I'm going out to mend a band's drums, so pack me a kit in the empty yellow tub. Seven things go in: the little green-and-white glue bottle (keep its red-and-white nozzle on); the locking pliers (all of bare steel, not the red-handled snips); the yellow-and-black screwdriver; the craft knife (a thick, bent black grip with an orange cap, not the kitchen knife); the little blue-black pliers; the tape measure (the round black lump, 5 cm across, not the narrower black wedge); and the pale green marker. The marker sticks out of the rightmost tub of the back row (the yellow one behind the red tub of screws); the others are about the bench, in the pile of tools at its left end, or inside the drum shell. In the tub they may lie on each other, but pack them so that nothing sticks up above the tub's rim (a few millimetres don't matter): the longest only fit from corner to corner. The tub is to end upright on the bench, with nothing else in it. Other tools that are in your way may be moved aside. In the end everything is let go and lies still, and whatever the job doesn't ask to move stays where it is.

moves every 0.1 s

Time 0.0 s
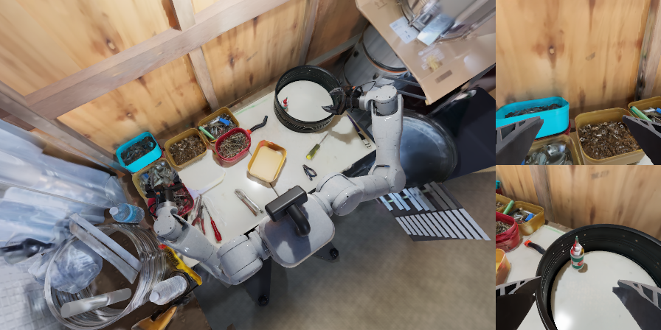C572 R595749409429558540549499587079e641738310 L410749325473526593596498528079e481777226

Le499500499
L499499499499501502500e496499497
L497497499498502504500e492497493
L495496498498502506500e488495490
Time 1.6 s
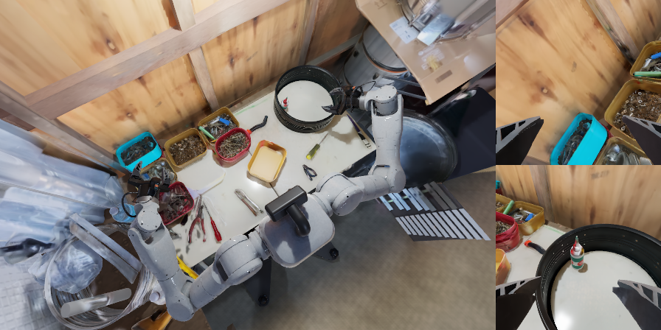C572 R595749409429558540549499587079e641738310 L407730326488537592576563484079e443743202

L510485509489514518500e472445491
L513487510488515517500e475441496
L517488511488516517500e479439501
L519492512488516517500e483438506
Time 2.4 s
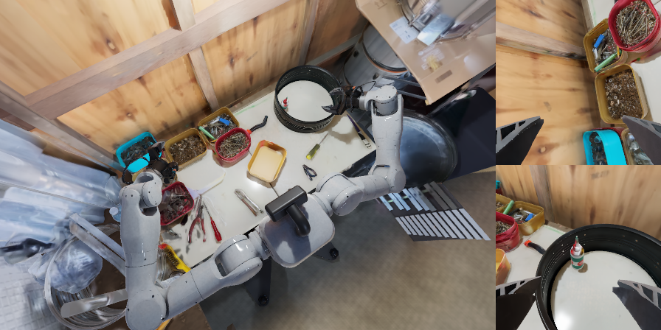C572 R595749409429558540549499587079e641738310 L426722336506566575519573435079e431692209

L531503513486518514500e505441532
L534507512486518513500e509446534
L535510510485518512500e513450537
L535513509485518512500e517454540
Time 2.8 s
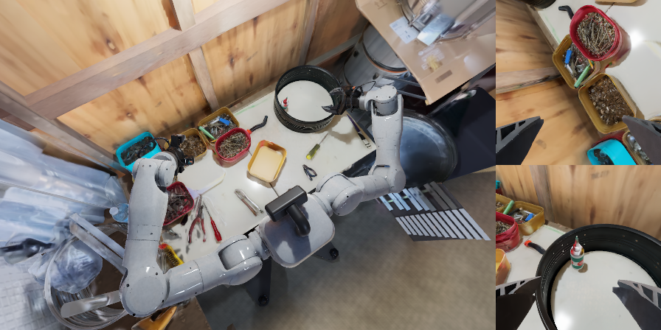C572 R595749409429558540549499587079e641738310 L441725341511581557486558420079e435670224

L535514508486517511500e521459541
L536516505486517510500e524464541
L534518503486516509500e526469541
L533519501486515508500e527475540
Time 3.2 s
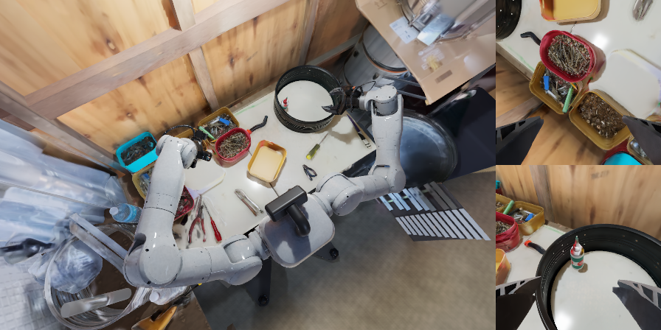C572 R595749409429558540549499587079e641738310 L455730343511591540461541417079e444656238

L531520500486515508500e528479539
L530520499487514507500e528483537
L528520497489513506500e528487533
L526519496489512506500e527491530
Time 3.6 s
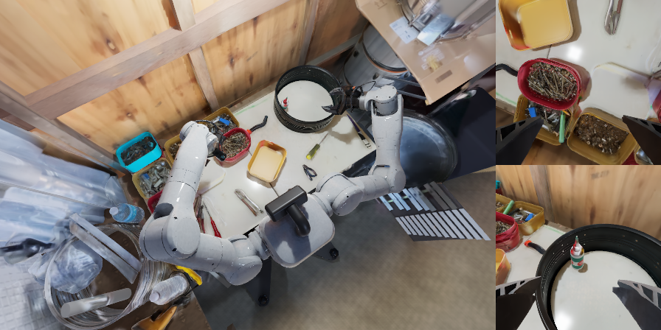C572 R595749409429558540549499587079e641738310 L469740341506598518439518423079e457648255

L523518495490511505500e525494528
L521516495491510504500e523496524
L517514495492508503500e521498521
L514512496493506503500e517499517
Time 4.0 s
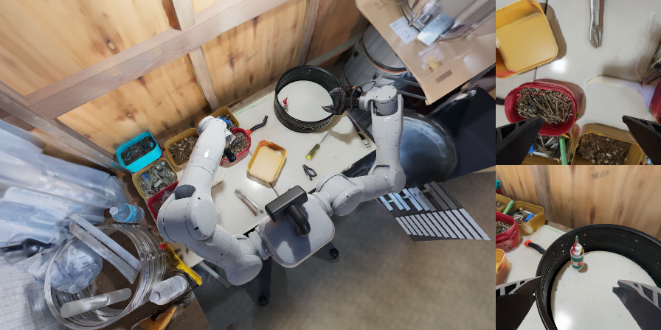C572 R595749409429558540549499587079e641738310 L477746339502600505428504431079e466646264

L511510496495505502500e513500513
L509508497496504501500e510500509
L505505498498502501500e506500506
L501502500e502500502
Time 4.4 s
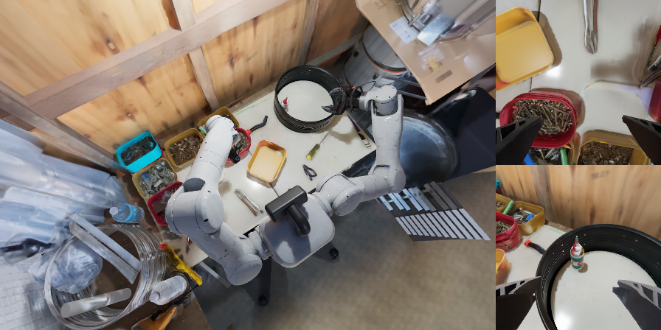C572 R595749409429558540549499587079e641738310 L480748338500600500425500434079e470646268

hold
hold
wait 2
L494508512501499502460
L489516524503497505460
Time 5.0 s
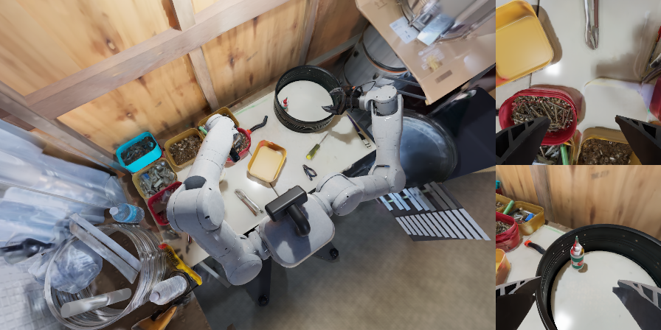C572 R595749409429558540549499587079e641738310 L479751341497600502426499433055e471647270

L492512517503498504461
L493512517503498504480
L489516525503497505492
L487520528503497506500
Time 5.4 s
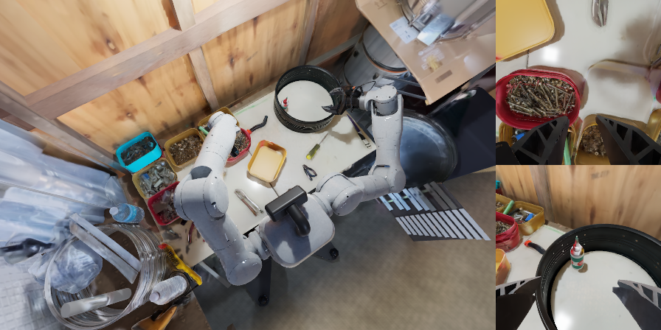C572 R595749409429558540549499587079e641738310 L475757350490599506428497431026e473651278

L491513519503497504500
L492513518503498504500
L488516525503497505500
L487519528503497506500
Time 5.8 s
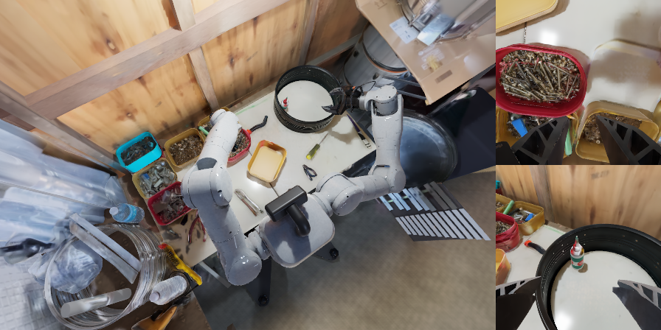C572 R595749409429558540549499587079e641738310 L471763360483598511431496428026e475656285

L491513520503498504500
L492513519502498504500
L488516525503497506500
L487520528504496506500
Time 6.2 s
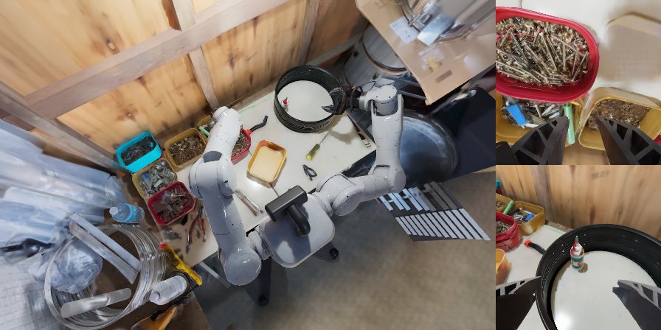C572 R595749409429558540549499587079e641738310 L467768368476596514434494426026e478662292

L491513519502497504500
L491513519502498504500e496522514
L489514523503498505500e495526515
L493517521502497504500
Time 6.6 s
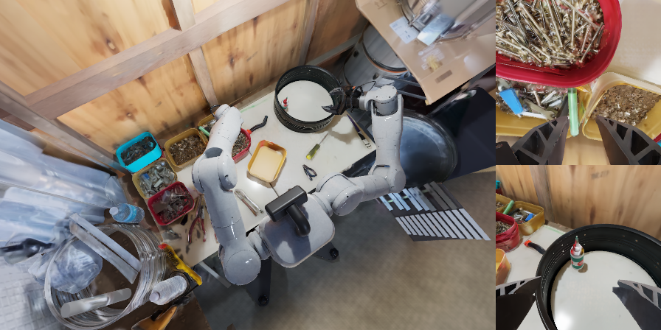C572 R595749409429558540549499587079e641738310 L463774377468593517437492423026e478672298

L494513518502498504500
L495508512502499503500
L495506509501498502500e494514505
L495506509501498502500e492516505
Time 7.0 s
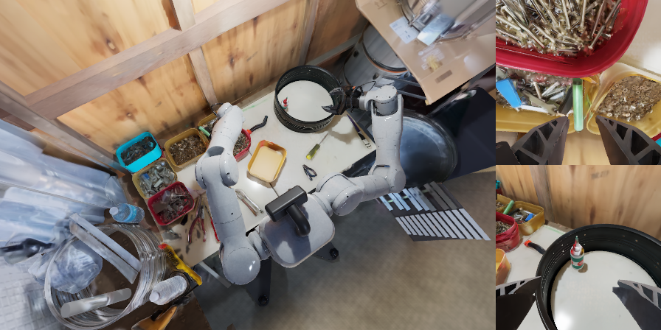C572 R595749409429558540549499587079e641738310 L460778383462591518439490421026e478679302

L498507509
L498505507501499501500
L497504506
L497504505
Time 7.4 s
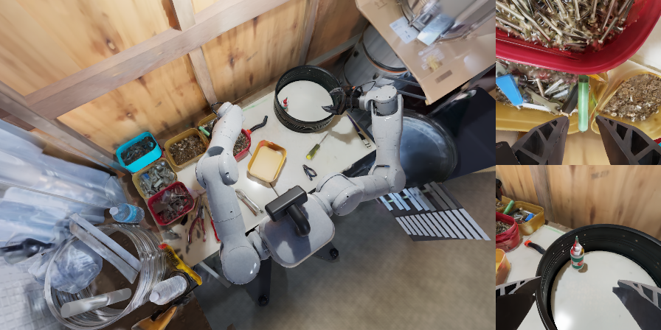C572 R595749409429558540549499587079e641738310 L460780386461590519440491420026e478683304

L496503505501499501500
L497504505e495511502
L498503503500500501500e493510501
L501502501
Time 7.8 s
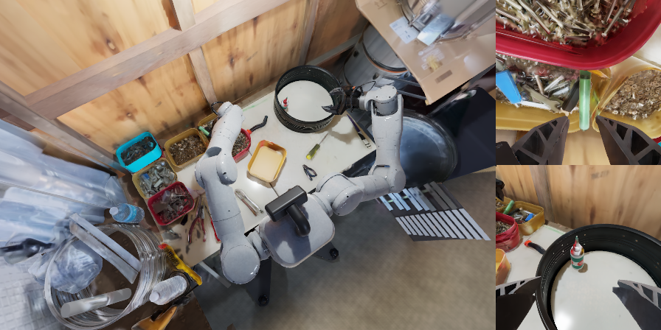C572 R595749409429558540549499587079e641738310 L459781388460590519441490420026e477686304

hold
hold
hold
L493511499500497501500
L488523498500496501500
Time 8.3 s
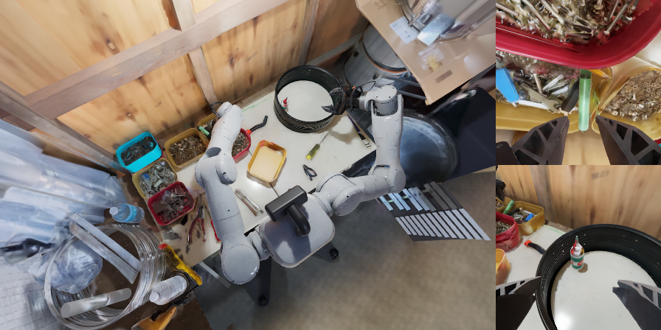C572 R595749409429558540549499587079e641738310 L457783388459589518443491419026e476689305

L487530499
L487529502
L491522503
L495515502
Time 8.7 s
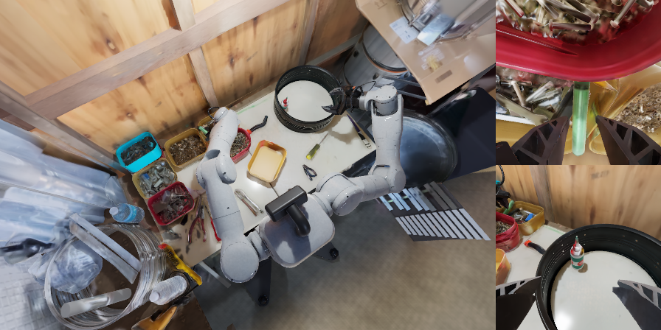C572 R595749409429558540549499587079e641738310 L452793388459589518444490418026e476697307

L496511502
L496510502
L496510502
L497510502
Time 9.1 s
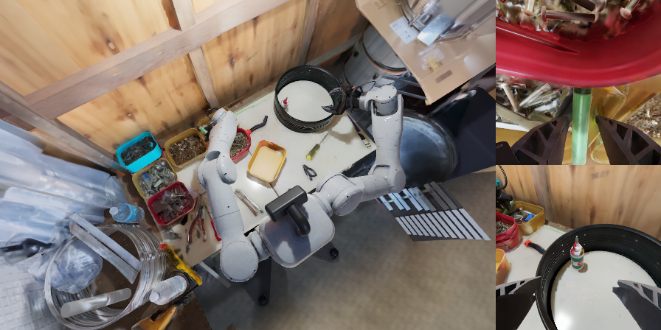C572 R595749409429558540549499587079e641738310 L451797389459589518444490418026e476701307

L498507501500500500475
L500503501500500500475
L501500501500500500485
L502500500500501500485
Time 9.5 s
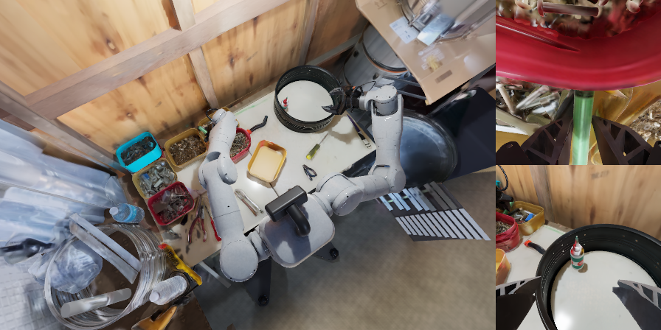C572 R595749409429558540549499587079e641738310 L450798390459589518444491418017e476703307

L501500500500501500485
L498500502
L494498505
L493495505
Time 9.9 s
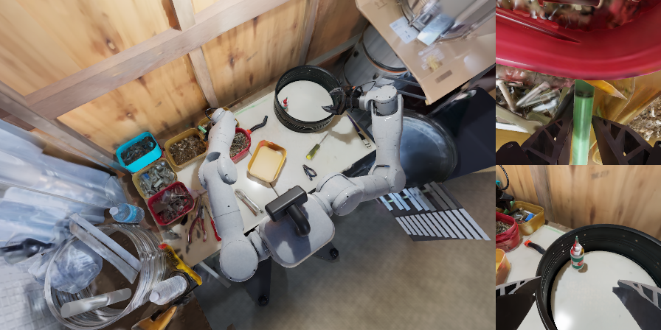C572 R595749409429558540549499587079e641738310 L449798391459589518444491418017e476704307

L494492504
L498482501
L502473499
L502461499
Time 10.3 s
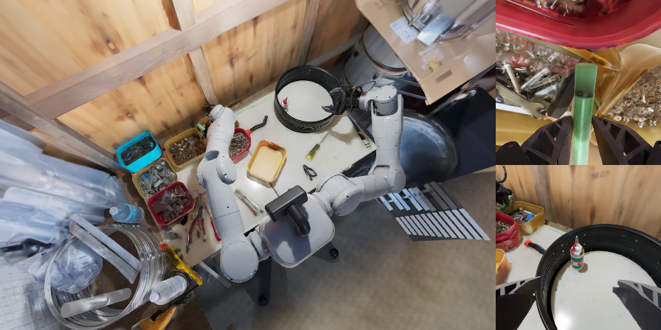C572 R595749409429558540549499587079e641738310 L448790390459589518444490418017e475699307

L501455500
L500456501
L501462501
L501479500
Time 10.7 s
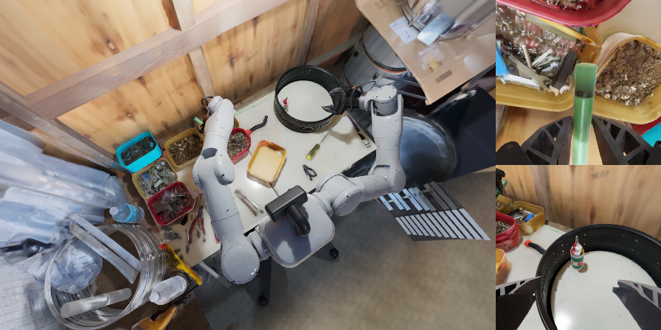C572 R595749409429558540549499587079e641738310 L448775391458589518444490418017e474688304

L500492501
hold
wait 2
L508499495499505499490
L516499491499510498490
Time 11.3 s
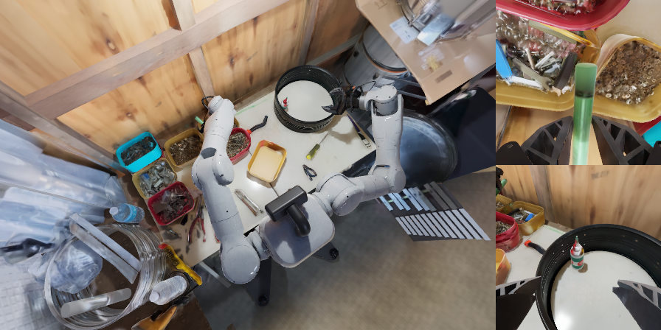C572 R595749409429558540549499587079e641738310 L451774390461590520440491421017e474685303

L523497487499515498490
L528496484498518498490
L530496482498519498490
L530496482499519498490
